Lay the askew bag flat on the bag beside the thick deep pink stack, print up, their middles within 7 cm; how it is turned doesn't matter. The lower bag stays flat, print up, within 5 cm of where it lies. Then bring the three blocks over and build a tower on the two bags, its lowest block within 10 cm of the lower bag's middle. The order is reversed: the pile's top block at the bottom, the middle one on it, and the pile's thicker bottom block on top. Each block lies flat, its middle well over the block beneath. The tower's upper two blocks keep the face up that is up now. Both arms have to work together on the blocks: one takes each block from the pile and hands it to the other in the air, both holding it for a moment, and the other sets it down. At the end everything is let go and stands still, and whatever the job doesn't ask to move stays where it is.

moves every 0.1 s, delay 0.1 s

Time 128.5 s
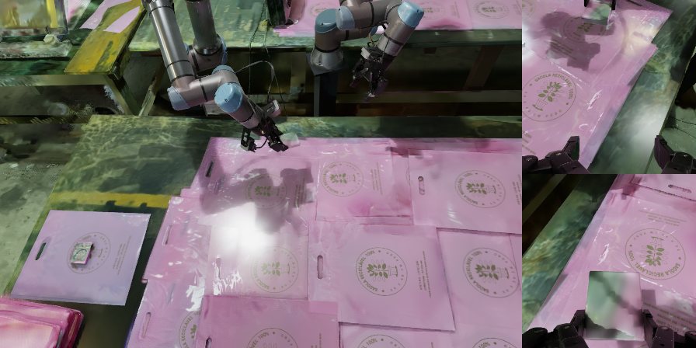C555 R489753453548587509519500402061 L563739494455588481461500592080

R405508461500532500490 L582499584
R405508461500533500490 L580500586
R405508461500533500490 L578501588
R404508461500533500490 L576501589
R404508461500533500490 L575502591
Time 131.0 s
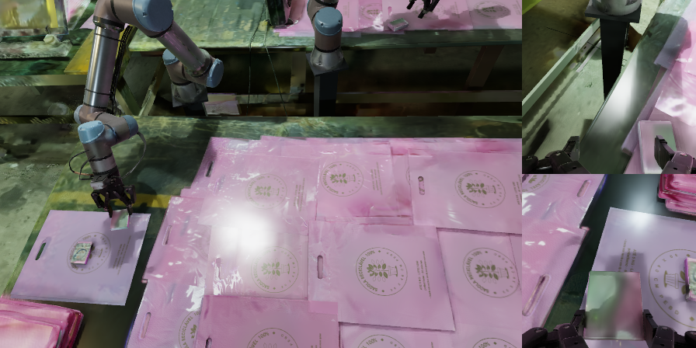C555 R347766397503587451400500494061 L649763641455587482464500593080

R453505482500515500490 L511521559
R470503488500510500490 L507514538
R481502493500506501490 L505508523
R489501496500504501490 L503505512
R494500498 L502502506
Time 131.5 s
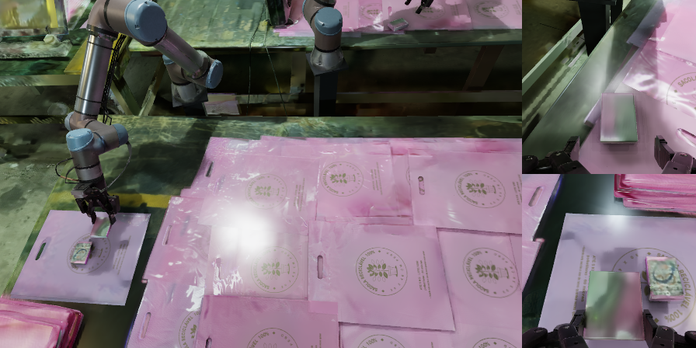C555 R334768392496587452400500509061 L652769657454587482464500593080

R496500499 L501502503
R498500499 L501501502
hold
hold
hold
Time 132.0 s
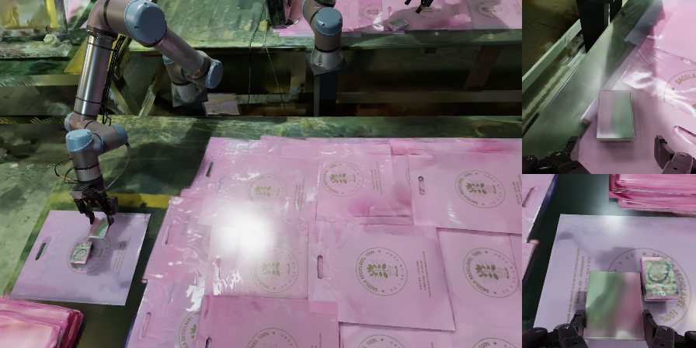C555 R333768392494587452401499511061 L652769658454587482464500593080

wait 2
R495500497 L497505498
R490501494 L494511497500499500500
R473503485 L487525495500498500500
R458506477 L481537492
R443509468 L479540492
R433512462 L479540492
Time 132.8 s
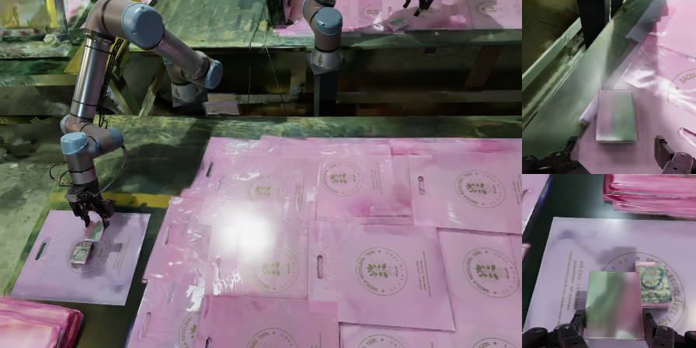C555 R328768389494587452401499511061 L650774658455587482463500593080

R442524467 L482533493
R454534474 L486527494
R470538484 L490518495
R483538492 L494511496
R491531496 L496506497
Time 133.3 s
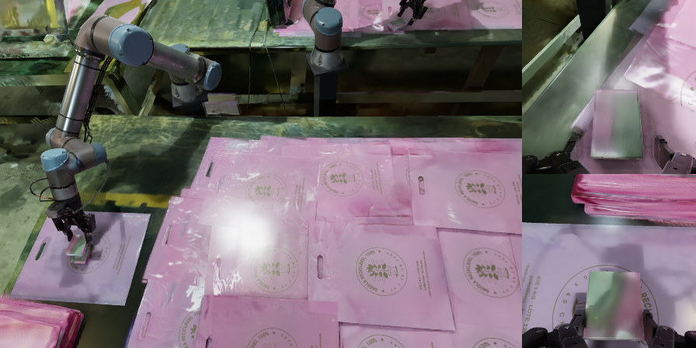C555 R312776380494587452401499511061 L645783656455587482463500593080

R495525498 L497503498
R497517500 L498502499
R498510500
R499506500500500499517 L499500499500499500460
R499503500500500499517 L500500499500499500460
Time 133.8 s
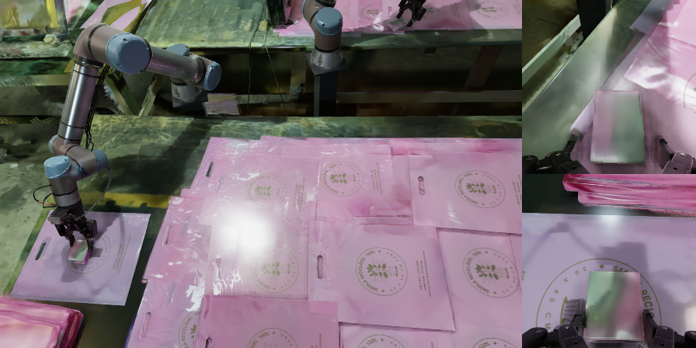C555 R311783379494587452401499511061 L644784655455587482463500593080

R499502501500500499517 L500500500500499500460
R499501501500500500517
R499501501500500500515 L501499501500500500460
L501499501500500500460
L501499501500500500460
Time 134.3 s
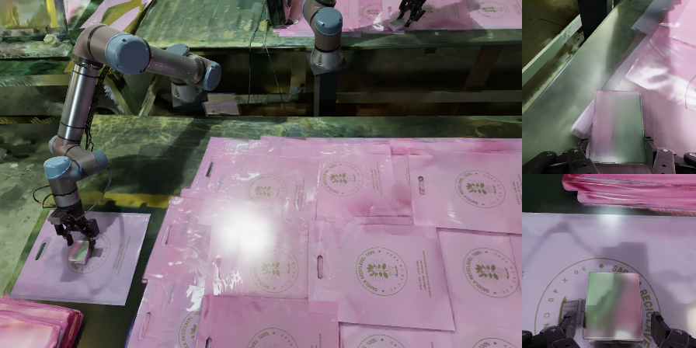C555 R310783379495587452401500510078 L644785655455587481462500592057

L501499501500500500460
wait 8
R501494503 L499493499
R501488506 L499486499
R503472516 L499466496
R505454524 L500447492
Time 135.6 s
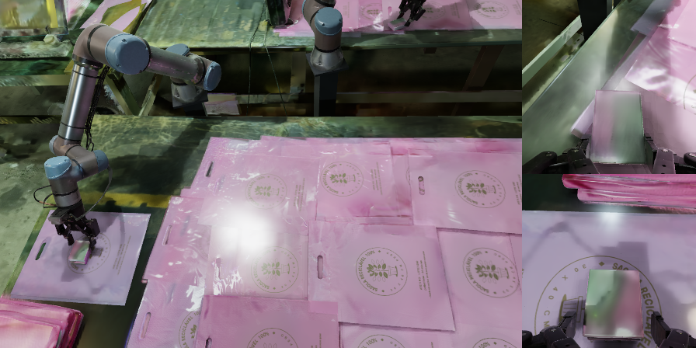C555 R311783380495587452401500510078 L644783655455587481462500592057

R522443535500494500500 L498436470
R538436543501487501500 L496431448
R562443546502478501500 L494437424
R579452546503472502500 L491445407
R593461544503467502500 L489453396
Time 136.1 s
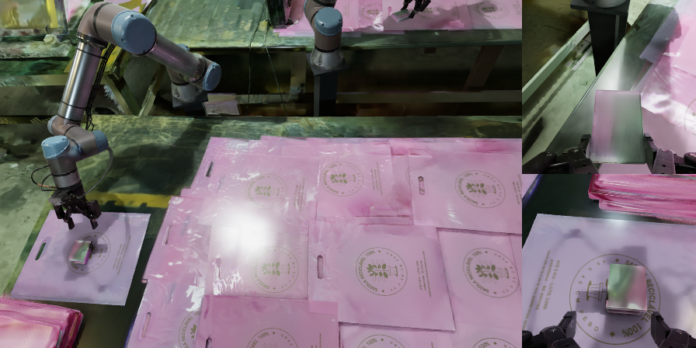C555 R319768390499588452400499501078 L644766645455587481462500592057

R602468543503465502500 L487459390
R605471542503463502500 L484463387
R607473542504463502500 L482465386
R608474542504462502500 L476469386
R608475543504462502500 L472472386
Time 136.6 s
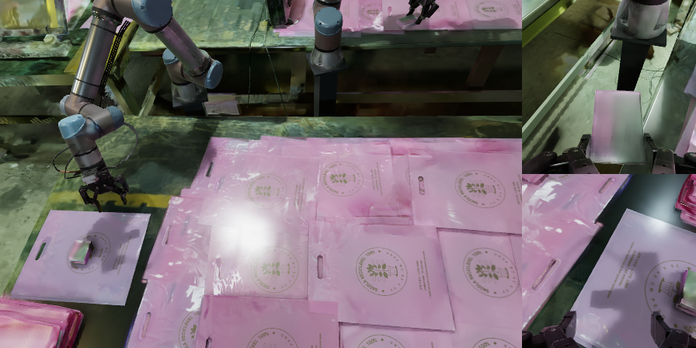C555 R348758402513590458406498466078 L640753612455587481462500592057

R608475543504462502500 L466476387
R608476543504462502500 L461479388
R608477543504462503500 L455483390
R608478543504462503500 L450487391
R608479543504462502500 L445491393
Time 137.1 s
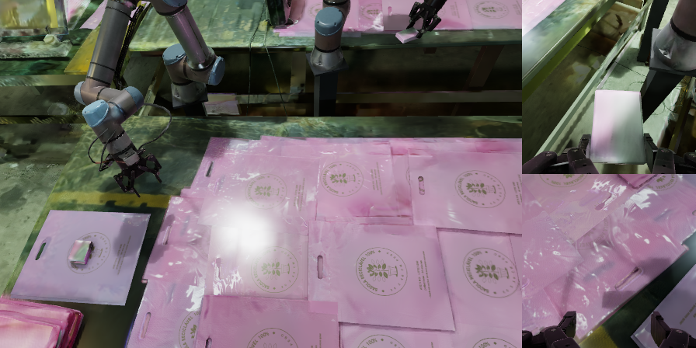C555 R378752413524592469424498435078 L631747582455587482462500592057

R608480544504463502500 L441494395
R608481544503465501500 L436497397
R608480543501467500500 L433499399
R608481543500470498500 L429500402
R608482543500472497500 L426501404
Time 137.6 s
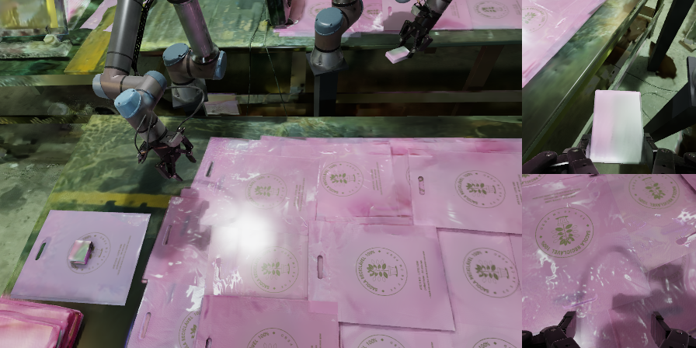C555 R414746426533593485457500410078 L612745547455588482462500592057

R608483543500473496500 L422502407
R608484543500474495500 L419502409
R608485543500474495500 L416503412
R609486543500474495500 L414504415
R609486543500474495500 L411505418
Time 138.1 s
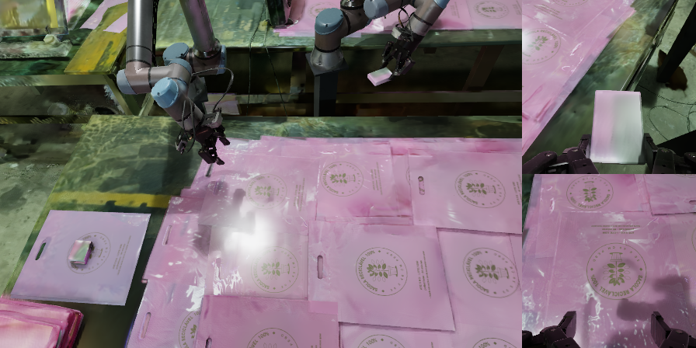C555 R446742438539592495484502401078 L589746519455588482462500592057

R609489543500474495500 L409506420
R609489543500475495500 L407506422
R609490543500475495500 L406507423
R609490543500475495500 L405507424
R608490543500475495500 L405506423
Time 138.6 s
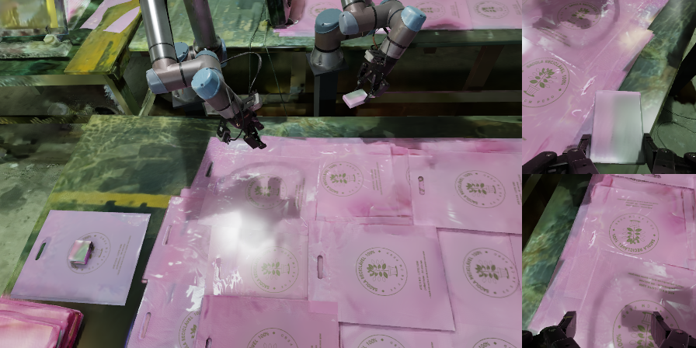C555 R479738450544590506510502401078 L562748495455588482462500592057

R600490541500476495500 L411506428
R593491538500478495500 L417505433
R573493530500482496500 L434504447500499500490
R557494523500487497500 L449503459
R537496515500491498500 L466502474
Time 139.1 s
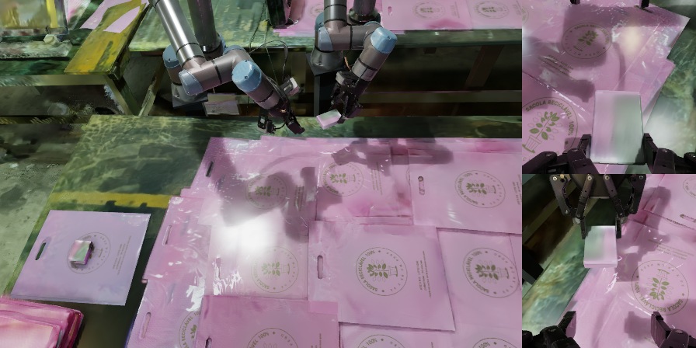C555 R506736460545588516532501405078 L539749477455588482462500592057

R522497509500495499500 L480500484
R512498505 L489500491
R506499503 L494499495
R503499502 L497499497
R502499501 L498499498
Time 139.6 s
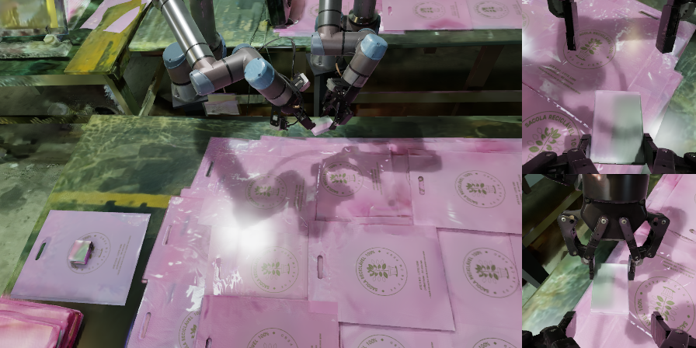C555 R514735463545587519538500408078 L531750470456588482461500592057

hold
hold
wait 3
R502506501
R505512503
R511525506
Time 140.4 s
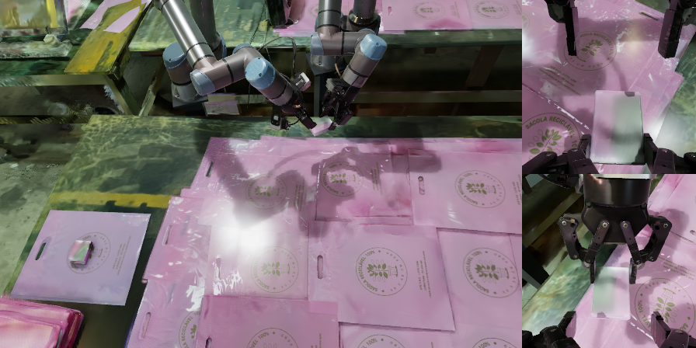C555 R515735464545587519539500408078 L530750470456588481461500592057

R517538509
R518541509
R519541509
R515534508
R512528506
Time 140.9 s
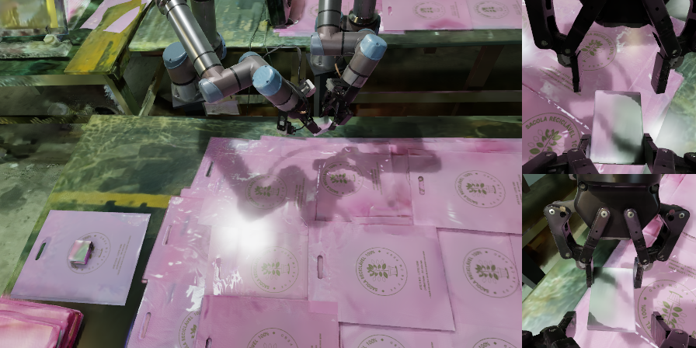C555 R520745466545587519539500408078 L530750470456588481461500592057

R508519504
R505512503
R502507502500500500460
R501504501500500500460
R500503500500500500460
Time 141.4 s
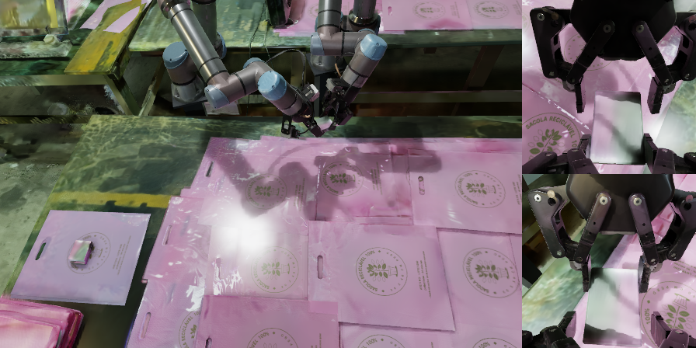C555 R522750467546587519539500408078 L530750470455588481461500592057

hold
R500501500500500500460
R499500500500500500460
R499500500500500500460
R499500499500500500460
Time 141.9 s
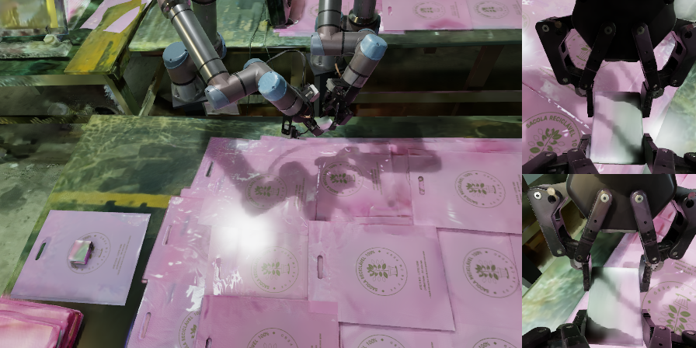C555 R522751467546587519539500408057 L530750470456588481461500592057

hold
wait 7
L499499500500500500519
L499499500500500500519
L499499500500500500519
L499499500500500500519
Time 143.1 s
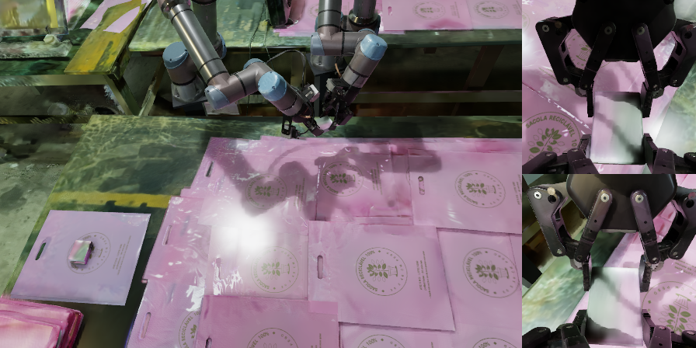C555 R522751467546587519539500408057 L530750470456588481461500592058

L499499500500500500518
hold
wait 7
R494499498 L504496502
R488499495 L508491504
R469499487 L522479509
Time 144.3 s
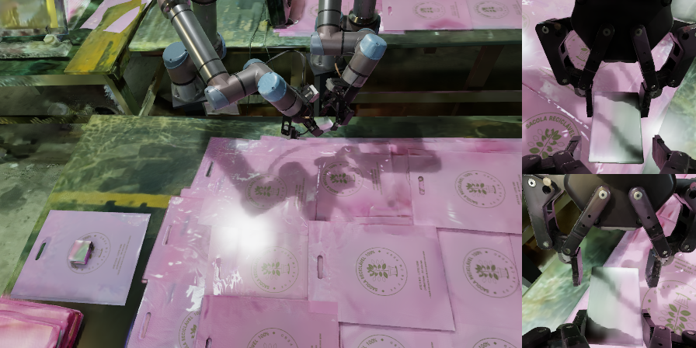C555 R522751467545587519539500408057 L530749470456588481461500592076

R451501480 L534467514
R429502471500507500490 L552459523499500500512
R413504464500514500490 L568453530499500500512
R402505460500523500490 L573455533500500501512
R395507457500530500490 L574459533500500501512
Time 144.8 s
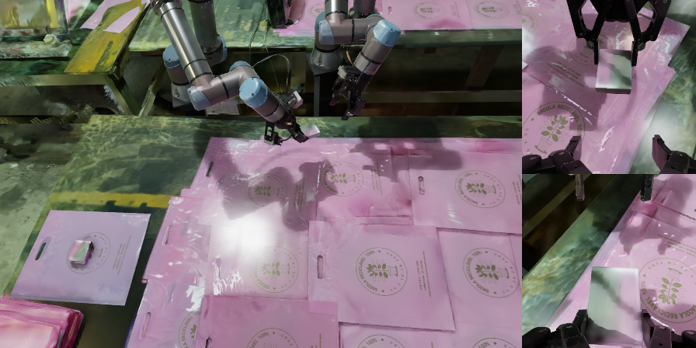C555 R506751460546587517534500406057 L542740475456588481461500592080

R391508456500534500490 L561468528
R389509455500537500490 L548476522
R388509455500538500490 L531485515
R388509455500539500490 L519491509
R388509455500539500490 L510496505
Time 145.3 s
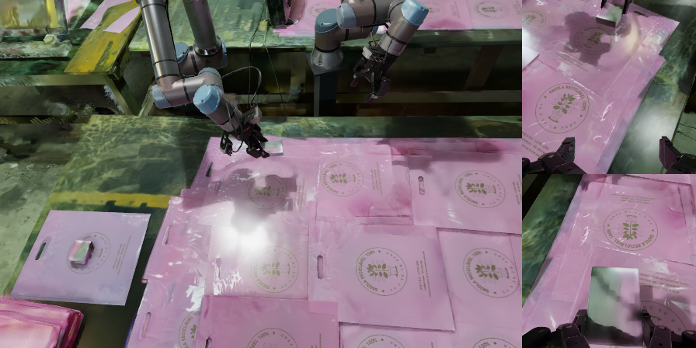C555 R473753446549587500500500400057 L559731482455587481461500592088

R388509455500539500490 L505498503
R388509455500539500490 L503499501
R387509455500539500490
R387509456500539500490
R387509456500539500490
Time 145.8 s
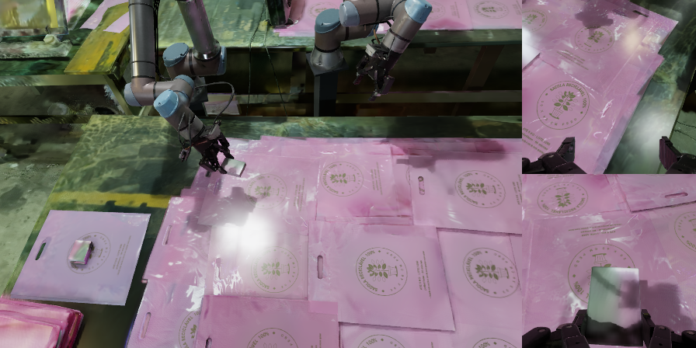C555 R440755433545587480461499408057 L561730483455587481461500592088

R387510456500539500490
R387510456501539500490
R387512456501539499490
R386511456501539499490
R386510454500539499490
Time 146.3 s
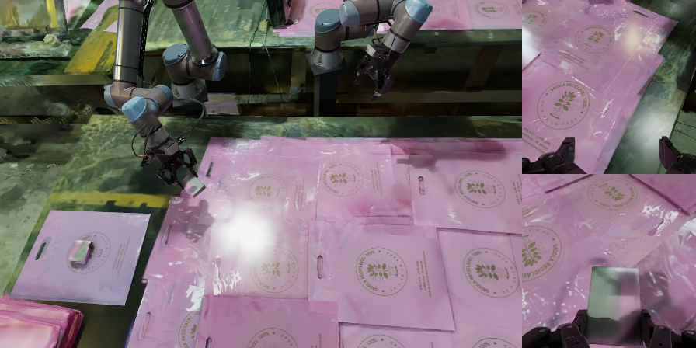C555 R406758420533587464427500431057 L561730483455587481461500592088

R386510454500539500490
R386510455500539500490
R386510455500539500490
R386510455500539500490
R386511455500539500490
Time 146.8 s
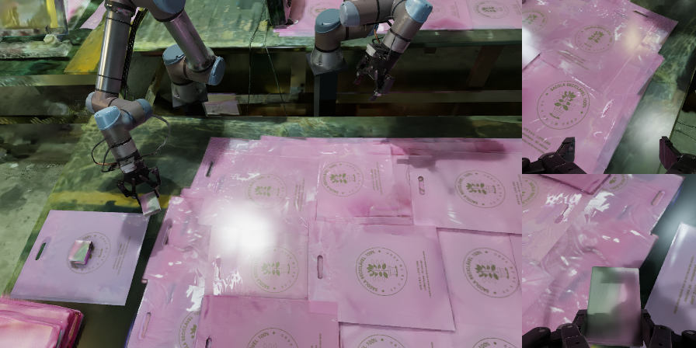C555 R375760407518587455408500462057 L561730483455587481461500592088

R393510458500536500490
R401510462500533500490
R421508470500527500490
R439507477500521500490
R460505485500514500490
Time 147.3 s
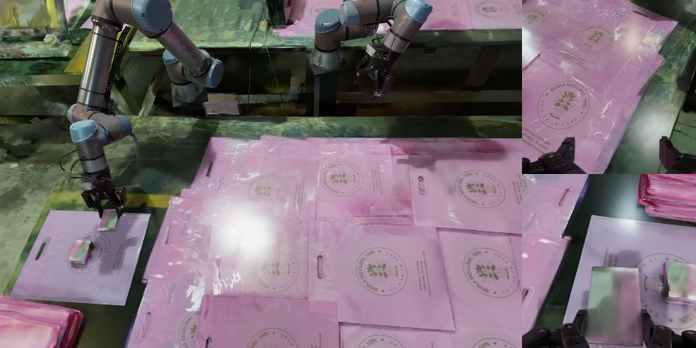C555 R341762394499587451400500501057 L561730483455587481461500592088

R477504491500508500490
R488504495500504500490
R494503498
R497503499
R499503500
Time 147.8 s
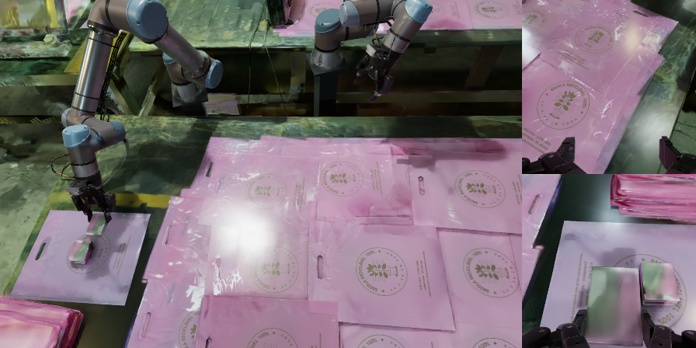C555 R333763392495587451400499510057 L561730483455587481461500592088

R499502500
hold
hold
hold
hold
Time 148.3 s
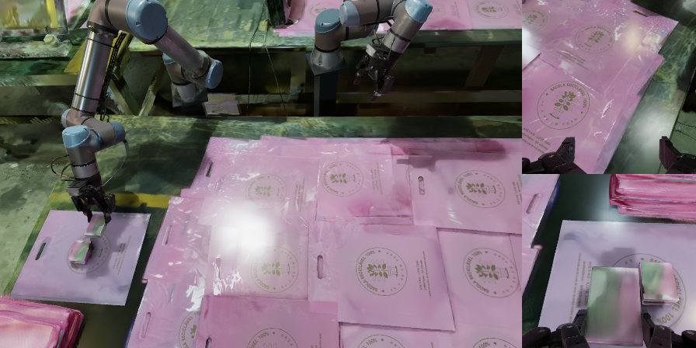C555 R333763392495587451401499510057 L561730483455587481461500592088

hold
R495501497
R490501493
R474504484
R459506476
R445509467
R434512461
R443523467
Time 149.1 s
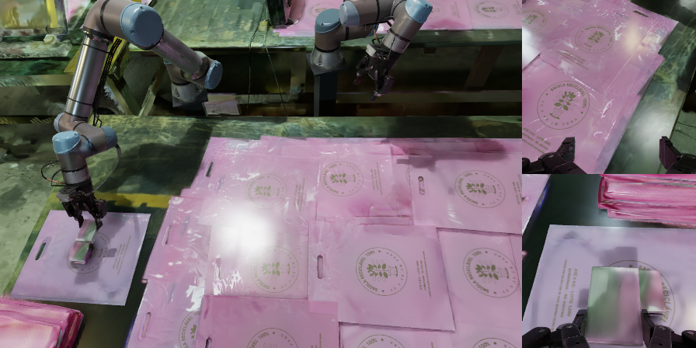C555 R324765386494587451401499510057 L561730483455587481461500592088

R455534474
R472538484
R484538491
R492531495
R496525497
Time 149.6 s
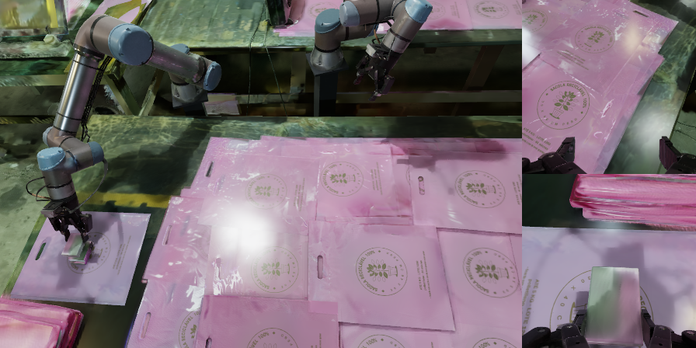C555 R311774379494587451401499510057 L561730483455587481461500592088

R499517499
R500510499
R500506500500500499517
R500503500500500499517
R501502500500500499517
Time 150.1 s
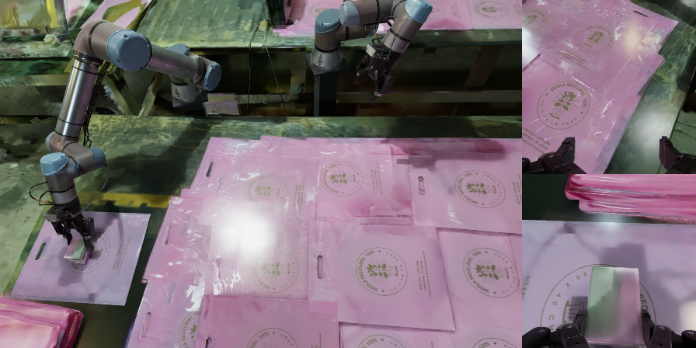C555 R310778379495587451401499510057 L561730483455587481461500592088

R501501500500500500517
R501501500500500500514
hold
hold
hold
